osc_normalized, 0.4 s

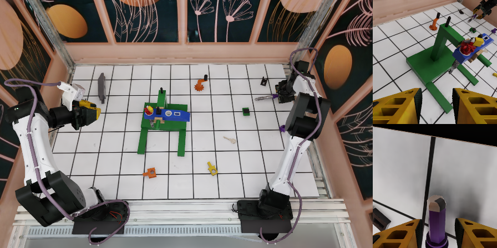R 523 -462 24, 39 1 -92, -91 -16 -39, 32. L 281 290 283, 54 -70 -47, -68 -69 25, 28. Camera -167 -5 967, 49 -1 -87, -1 -100 1

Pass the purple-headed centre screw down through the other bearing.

[-0.002, -0.002, -0.005, 0.000, 0.000, 0.000, 0.29, 0.000, 0.000, 0.000, 0.000, 0.000, 0.000, 0.37]
